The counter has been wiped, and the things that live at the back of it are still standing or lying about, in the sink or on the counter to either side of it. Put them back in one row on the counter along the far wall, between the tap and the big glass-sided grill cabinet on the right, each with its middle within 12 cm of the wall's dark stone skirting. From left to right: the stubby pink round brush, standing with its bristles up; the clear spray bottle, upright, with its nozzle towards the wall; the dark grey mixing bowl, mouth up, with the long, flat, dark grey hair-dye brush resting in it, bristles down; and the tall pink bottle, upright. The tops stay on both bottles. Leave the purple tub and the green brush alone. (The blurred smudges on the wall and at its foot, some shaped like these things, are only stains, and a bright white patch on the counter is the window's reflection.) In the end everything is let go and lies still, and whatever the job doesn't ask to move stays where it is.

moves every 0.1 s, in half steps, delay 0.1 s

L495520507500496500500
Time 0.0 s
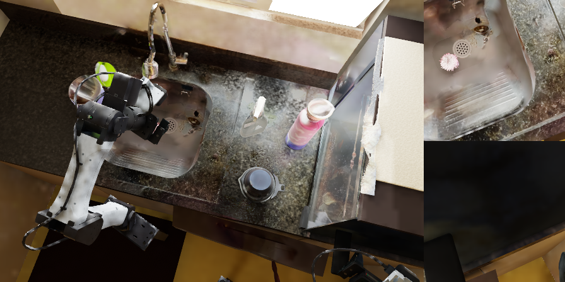C571 R596709239546556568581504442098 L456709332525589538583501444098

L491538512500494500500
L485560522502488499500
L483564530505484497500
L482564538511484496500
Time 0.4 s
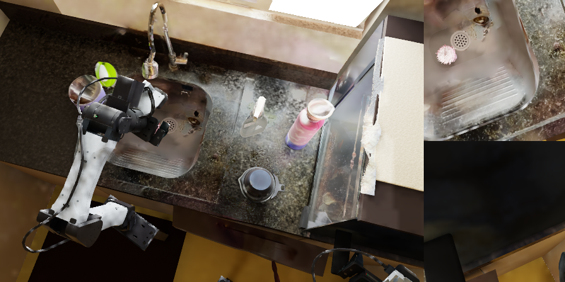C571 R596709239546556568581504442098 L454718333523591534584499446098

L489536534513488495500
L489534538513488495500
L488538541515486494500
L484560541511482496500
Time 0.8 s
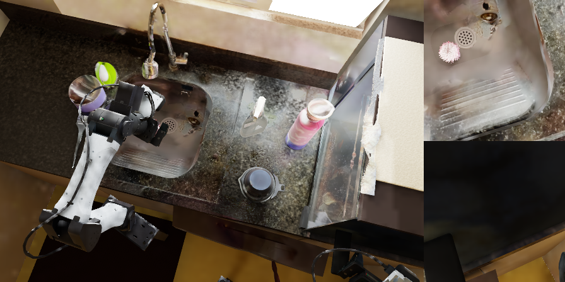C571 R596709239546556568581504442098 L451729336520591537587500451098

L489542534511486496500
L489538538513486495500
L485542543513486495500
L481562543511484496500
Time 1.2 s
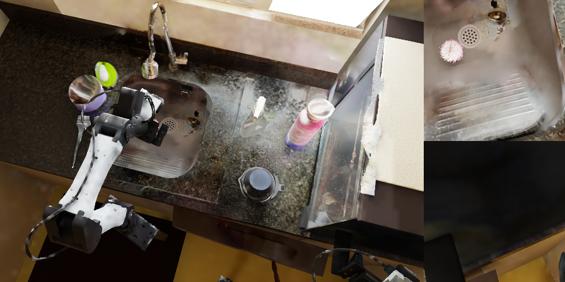C571 R596709239546556568581504442098 L449739339518590538590500457098

L487544535510488497500
L490544540511488496500
L489550545511486496500
L482570545510484497500
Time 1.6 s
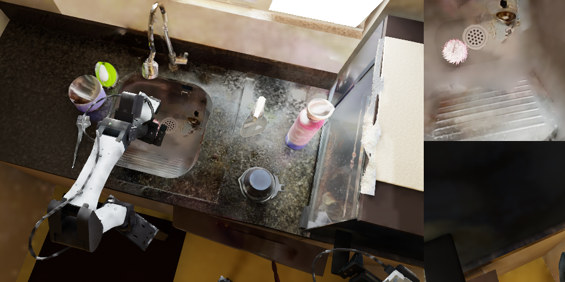C571 R596709239546556568581504442098 L447749342517590541593500462098

L485552538508488498500
L486548540510488497500
L485548547512486498500
L482568545510484497500
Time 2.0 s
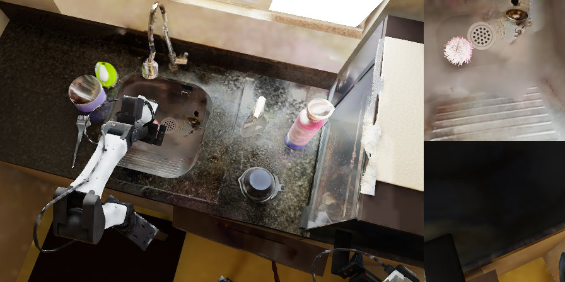C571 R596709239546556568581504442098 L444759345515590542594500467098

L486552536508488498500
L485550538510488497500
L484548546512486498500
L480568546511484499500
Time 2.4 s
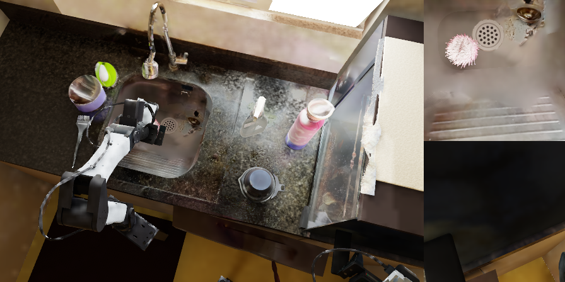C571 R596709239546556568581504442098 L442771349512589543596500473098

L484552537508488498500
L483550539511488499500
L482548546512488498500
L478568547511486499500
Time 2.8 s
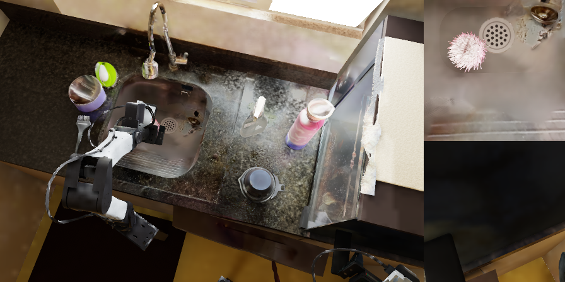C571 R596709239546556568581504442098 L439782353510589544598500478098

L482554533508488498500
L483550535511488499500
L483550544512488498500
L480562546511486499500
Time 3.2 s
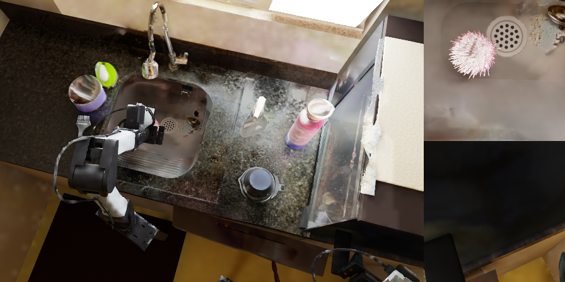C571 R596709239546556568581504442098 L437791355508589544598500482098

L480554534508488498500
L484538537511488499500
L486526540513490499500
L487528537511490499500
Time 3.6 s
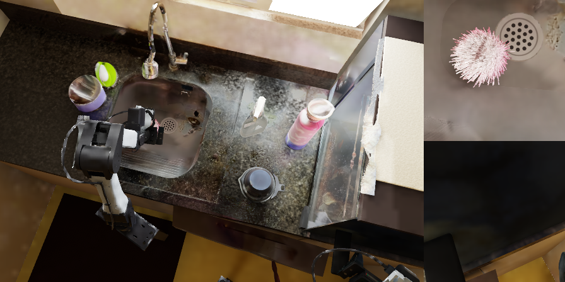C571 R596709239546556568581504442098 L435803359506589545599500487098

L487526535509492500500
L489516534511492499500
L491510533511494499500
L491510528509494500500
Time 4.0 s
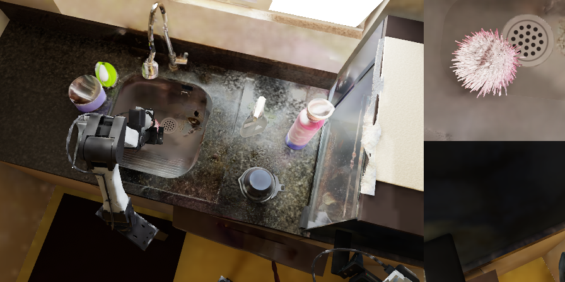C571 R596709239546556568581504442098 L433808361505588547599500490098

L490512526506494499500
L490514524504494500500
L489514522504494500500
L492510518504494500500
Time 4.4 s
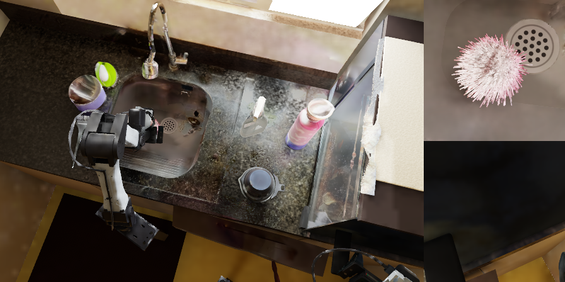C571 R596709239546556568581504442098 L433810362504588548600500491098

L493504516504496500500
L494500515504496500500
L493498513
L493500513
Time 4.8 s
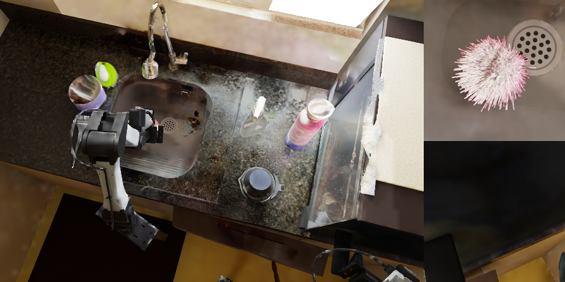C571 R596709239546556568581504442098 L433811363504587548600500491098

L493500513
L494500510
L497500506
hold
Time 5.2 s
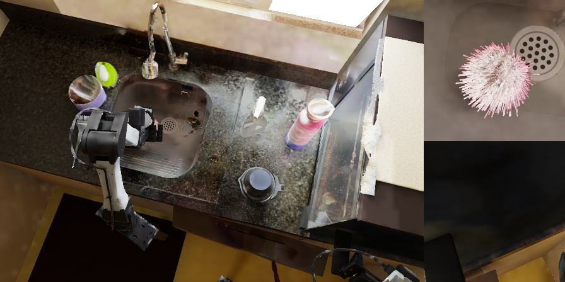C571 R596709239546556568581504442098 L432811364504587550600500493098

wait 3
L503526514
L506550527
L505548525
L506542522
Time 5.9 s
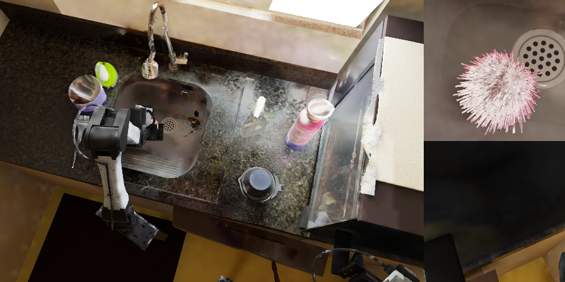C571 R596709239546556568581504442098 L432816367503587549600500493098

L507530526
L506528531
L506528524
L506524515
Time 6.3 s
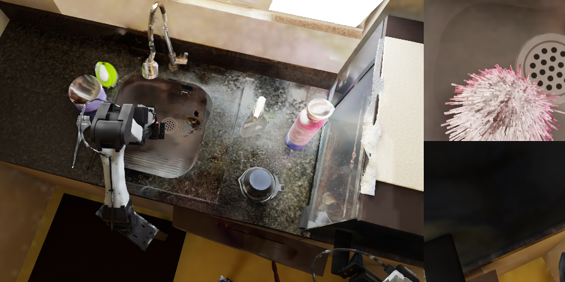C571 R596709239546556568581504442098 L432822371503587549600500494098

L506516510
L507514508
L506514506
L506516506
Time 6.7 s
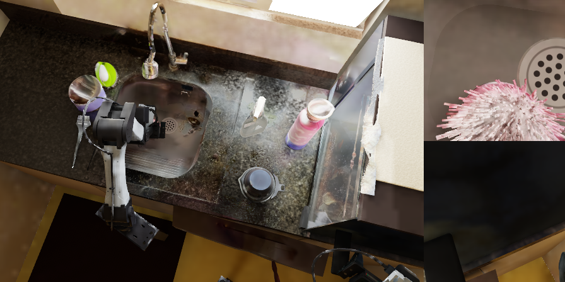C571 R596709239546556568581504442098 L432825373503587550600500494098

L506516506
L507516505
L506510503
L506506499
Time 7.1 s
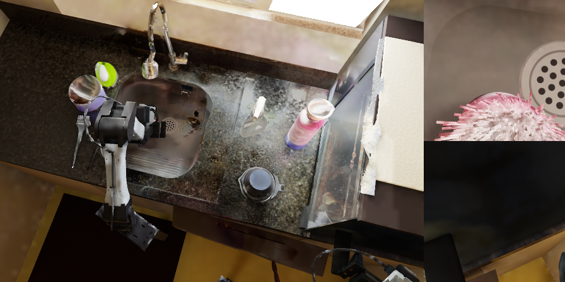C571 R596709239546556568581504442098 L432828375503587550600500494098

L505502497
L505502497
L505502497
L505502497
L505502497
L503502498
L503502496
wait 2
L501502497500500500460
L501502497500500500460
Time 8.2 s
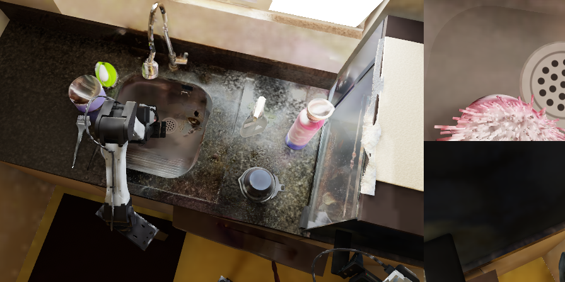C571 R596709239546556568581504442098 L432828375503587550600500494089

L501502497500500500461
L501502497499500498481
L501502497499500498482
L501502497497500499482
